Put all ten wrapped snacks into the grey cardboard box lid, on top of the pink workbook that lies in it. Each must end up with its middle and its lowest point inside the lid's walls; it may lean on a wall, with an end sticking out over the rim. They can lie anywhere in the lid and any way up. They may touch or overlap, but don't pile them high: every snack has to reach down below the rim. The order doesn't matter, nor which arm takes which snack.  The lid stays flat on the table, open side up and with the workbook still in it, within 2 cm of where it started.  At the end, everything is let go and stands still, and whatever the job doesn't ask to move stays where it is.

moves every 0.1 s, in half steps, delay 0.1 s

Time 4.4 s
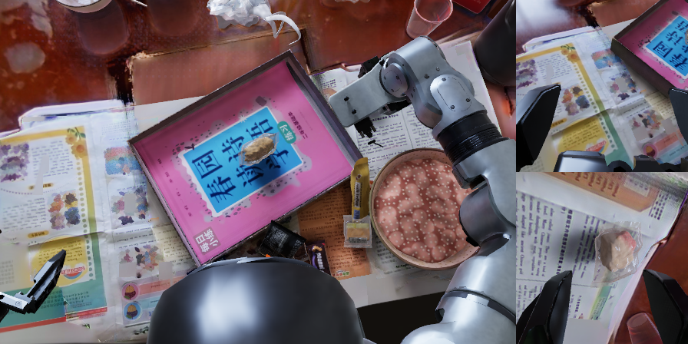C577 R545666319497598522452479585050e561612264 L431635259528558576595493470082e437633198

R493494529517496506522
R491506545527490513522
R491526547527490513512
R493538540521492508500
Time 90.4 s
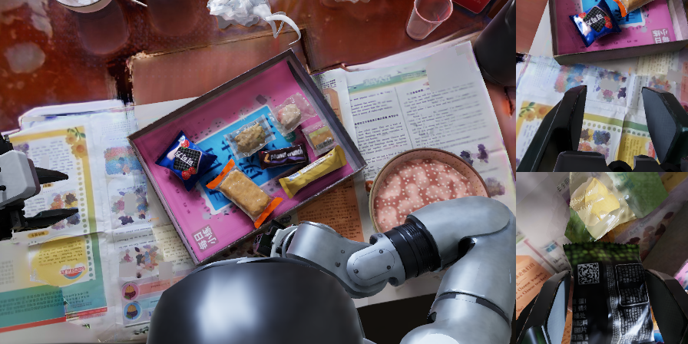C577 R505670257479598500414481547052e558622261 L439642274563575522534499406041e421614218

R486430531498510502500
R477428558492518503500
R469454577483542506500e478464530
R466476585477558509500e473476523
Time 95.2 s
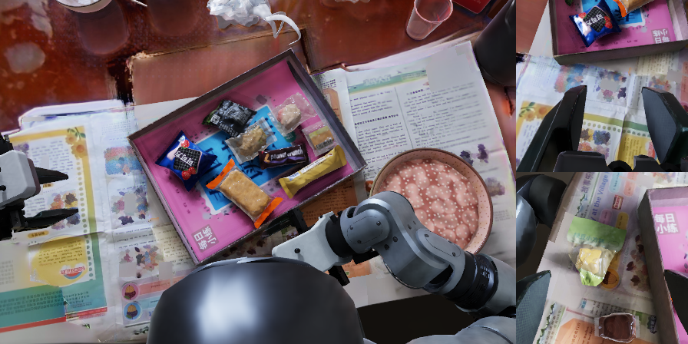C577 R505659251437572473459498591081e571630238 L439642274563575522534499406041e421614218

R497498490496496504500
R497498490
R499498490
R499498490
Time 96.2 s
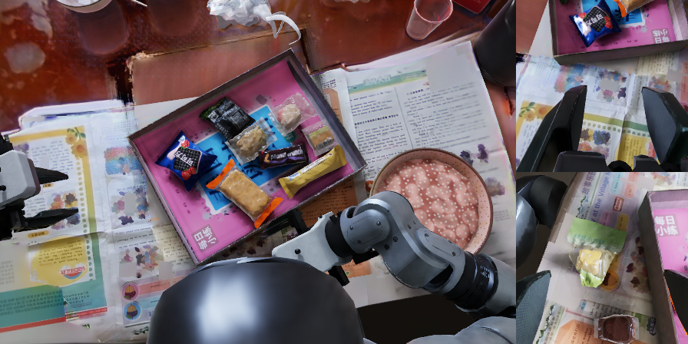C577 R505659251436572472458498591081e571630238 L439641274563575522534499406041e421614218

R499498492
R498500496
hold
hold
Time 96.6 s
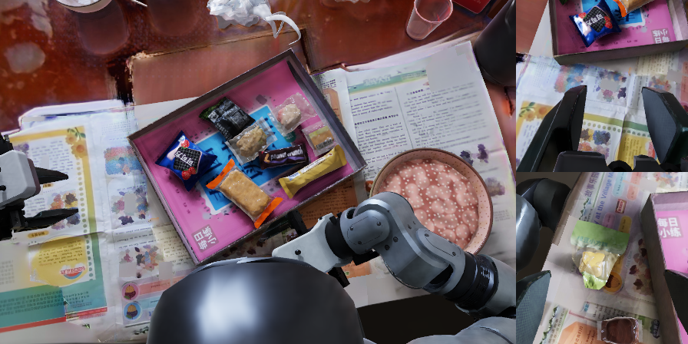C577 R505659250436571471458499591081e571630238 L439641274563575522534499406041e421614218

R496512481500508496500
R494526465501518494500
R484548464501528490500
R473562473503532490500
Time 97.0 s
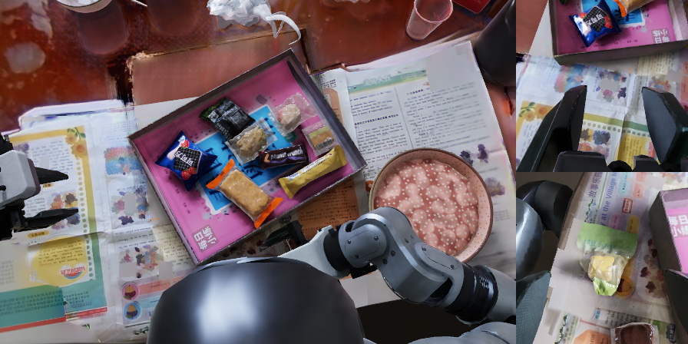C577 R504662246436572474464501593081e571631235 L439641274563575522534499406041e421614218

R468566482505522493500
R470566484503510494500
R477560491
R479550490
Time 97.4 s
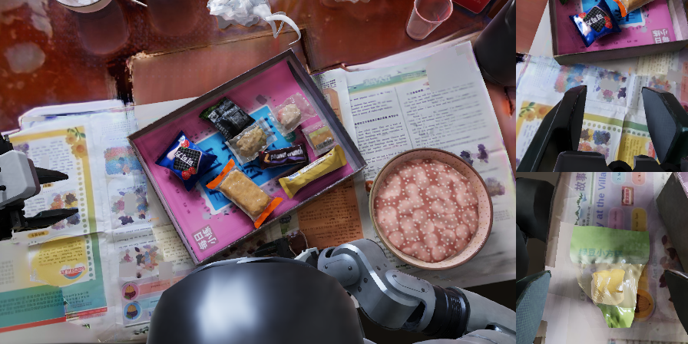C577 R499673243435574483476502597081e568636231 L439641274563575522534499406041e421614218

R485534492
R487524492
R493512495
R494506495
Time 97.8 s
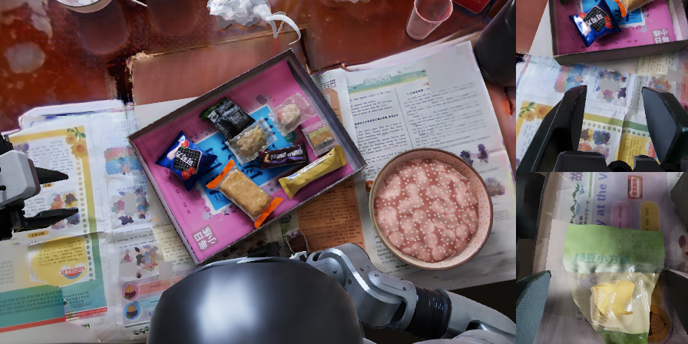C577 R496678242436575483477502597081e565638230 L439641274563575522534499406041e421614218

R496502496502498500495
R498502496502498500495
R498502496500498500490
R498502496500498500490
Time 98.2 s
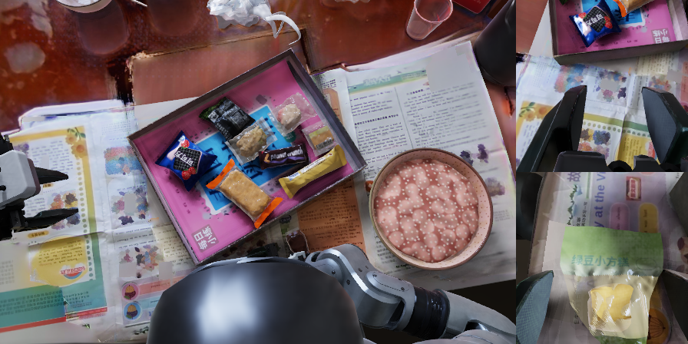C577 R496679243435575484476501597075e565638230 L439641274563575522534499406041e421614218

R498502496500498500490
R498502496500498500490
R498502496500498498490
R498502496500498498490
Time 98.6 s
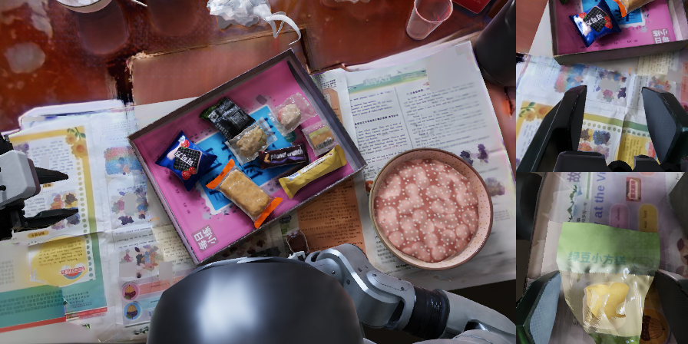C577 R496679243435574484476500597064e565638230 L439641274563575522534499406041e421614218

R501502494500498498490
R501502494500498500490
R501500494498498500490
R501502494498500500490
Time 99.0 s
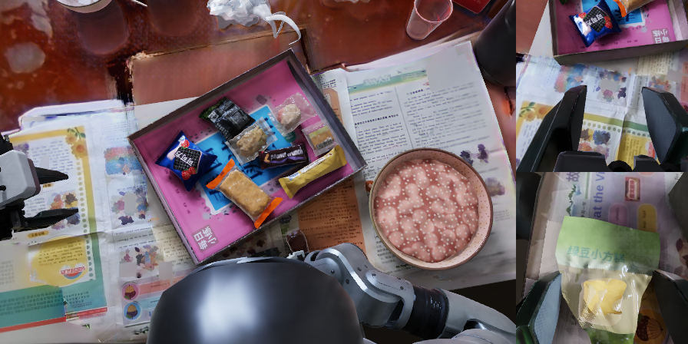C577 R496679243435575484476500597061e565638231 L439641274563575522534499406041e421614218

R499502494498500500505
R500502496
R500502496
R500502496
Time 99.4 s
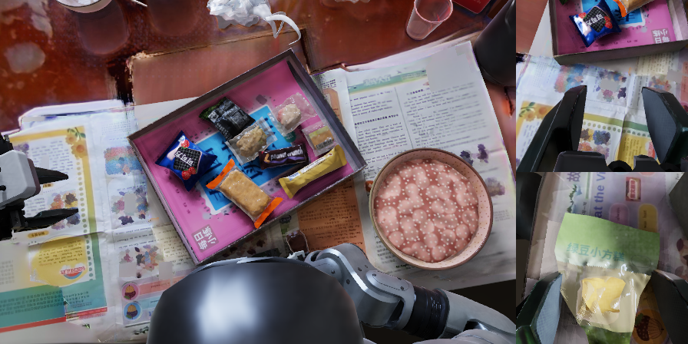C577 R496679243435575484476500597060e565638231 L439641274563575522534499406041e421614218

R500502496
R500502496
R500502496
R500502496
R500502496
R500502496
R500500496
R500500496
R500500496
R500500496
R500500496
R500500496
hold
R500496498
R500490498
R498484502
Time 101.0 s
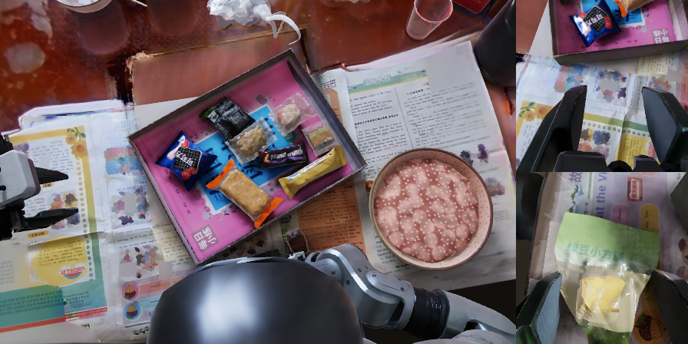C577 R496679242436575483476501597060e565638230 L439641274563575522534499406041e421614218

R497476508
R495480509
R495486511506500503500
R495492511506500503500
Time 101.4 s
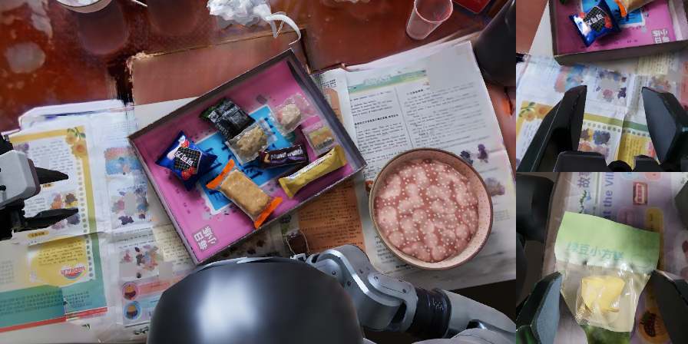C577 R496677241437575481476504597060e565638231 L439641274563575522534499406041e421614218

R495492511506500503500
R495492509506500503500
R493492511506500505500
R493492511507498505500
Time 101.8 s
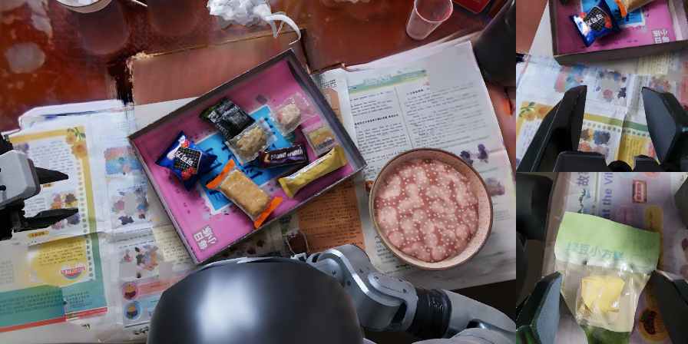C577 R497677241437576481476504597060e565638231 L439641274563575522534499406041e421614218

R493492509506498505500
R495494509506500503500
R495494509506500503500
R495494509506500503500
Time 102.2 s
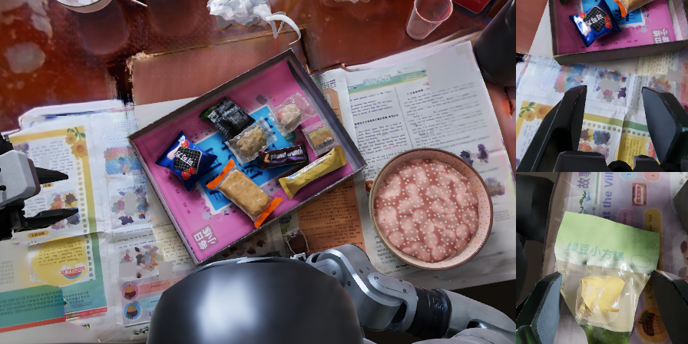C577 R496676241437575481476503597060e565638231 L439641274563575522534499406041e421614218

R495494509506500503500
R495494509506500503500
R495494509506500505500
R493492509506500505500
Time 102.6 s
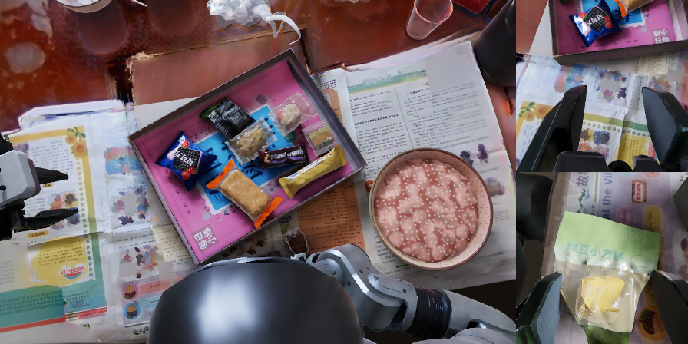C577 R497677241437576482476504597060e565638231 L439641274563575522534499406041e421614218

R493492509506498505500
R495494509
R495494509506500503500
R495494509506500503500
R495494509
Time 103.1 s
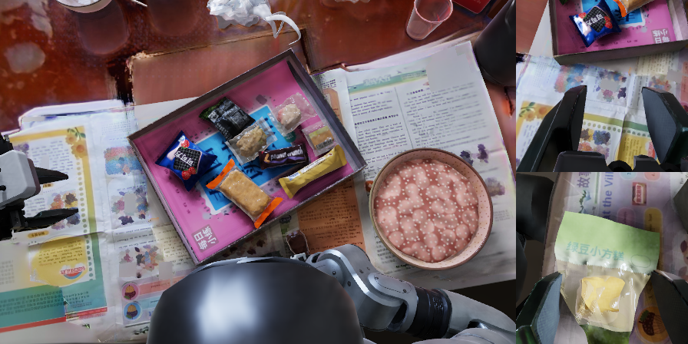C577 R497676241437575482475503597060e565638231 L439641274563575522534499406041e421614218

R495494509506500503500
R493492509506500505500
R493492509506500505500
R493492509506500505500
R493492509506500505500
R493480511506498505500
R492468515506500505500
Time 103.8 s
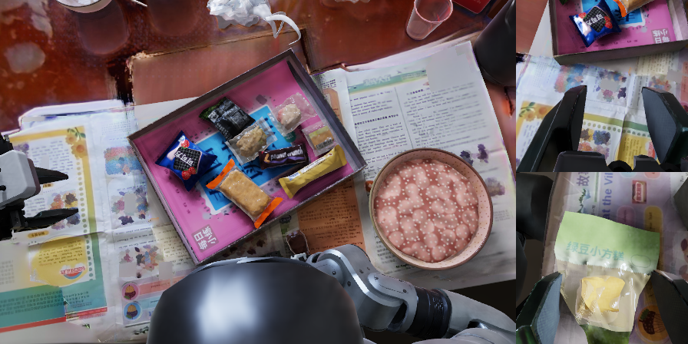C577 R497676241437575482476503597060e565638231 L439641274563575522534499406041e421614218

R495448511
R497434508 Le497474494
R477426540504494498500 Le495468491
R460426572505488494500
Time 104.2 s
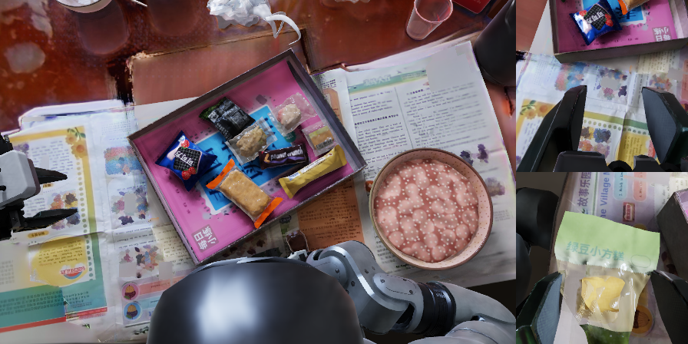C577 R495668243436575482474501597060e562637237 L439642273562576521534499406041e421613218

R442454598505480491500 L506498503
R444490604502476484500
R441518610504476486500 Le498478496
R441530610505476491500 Le498472496
